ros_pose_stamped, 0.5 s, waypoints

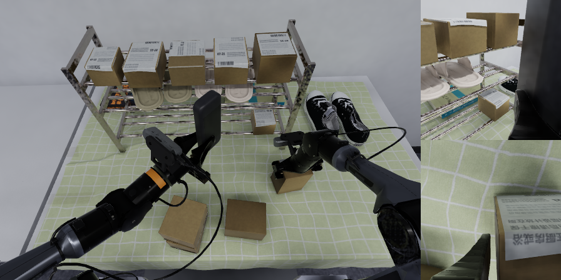R 338 -234 79, 13 3 -99, 18 -98 0, 94. L 293 33 336, 74 -68 -1, -68 -74 0, 24. Camera -5 7 749, 58 3 -82, 0 -100 -3
right_pose: {position: {x: 0.3377, y: -0.2344, z: 0.0786}, orientation: {x: -0.994, y: -0.092, z: -0.065, w: 0.009}}
right_gripper: {position: 0.0944}
left_pose: {position: {x: 0.2929, y: 0.0327, z: 0.3362}, orientation: {x: 0.662, y: -0.257, z: 0.656, w: 0.257}}
left_gripper: {position: 0.0239}

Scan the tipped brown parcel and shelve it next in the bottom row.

right_pose: {position: {x: 0.3329, y: -0.2356, z: 0.0736}, orientation: {x: -0.995, y: -0.093, z: 0.036, w: -0.002}}
right_gripper: {position: 0.0613}
left_pose: {position: {x: 0.2929, y: 0.0327, z: 0.3364}, orientation: {x: 0.661, y: -0.257, z: 0.656, w: 0.257}}
left_gripper: {position: 0.0000}
